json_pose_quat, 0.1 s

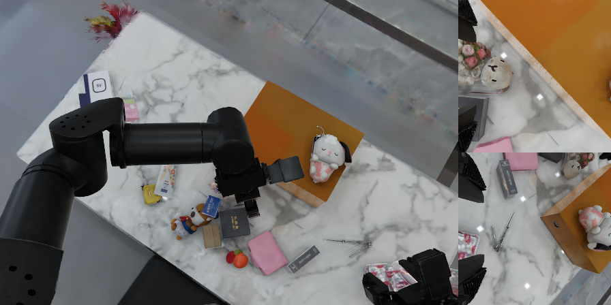R 381 -215 202, 29 40 -87, 80 -60 -1, 68. L 385 136 97, 15 0 -99, -66 -75 -10, 78. Camera 185 57 1122, 24 16 -96, 55 -83 0
{"right": {"position": [0.381, -0.215, 0.202], "rotation": [0.119, -0.864, -0.433, -0.229], "gripper": 0.068}, "left": {"position": [0.385, 0.136, 0.097], "rotation": [0.026, -0.932, 0.355, -0.072], "gripper": 0.078}}

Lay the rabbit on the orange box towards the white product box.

{"right": {"position": [0.375, -0.220, 0.200], "rotation": [0.122, -0.858, -0.444, -0.228]}, "left": {"position": [0.385, 0.133, 0.095], "rotation": [0.030, -0.932, 0.355, -0.070]}}
